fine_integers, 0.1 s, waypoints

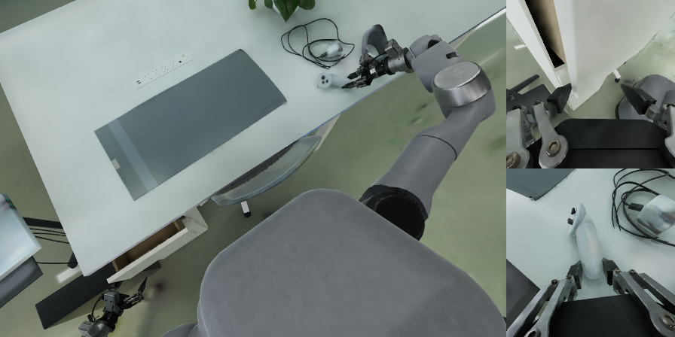R 434 -678 17, 47 39 -79, 64 -77 0, 37. L 276 457 -169, 54 -61 -58, -68 -72 13, 88. Camera 96 19 915, 26 -17 -95, -56 -83 0
43371,-67775,1654,-26138,-9401,-8953,3683,27576,45659,-16857,23131,-8386,11062,8820

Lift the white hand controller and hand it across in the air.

43348,-67756,1608,-26115,-9269,-9023,0,25384,45494,-16848,23181,-8356,10946,8820
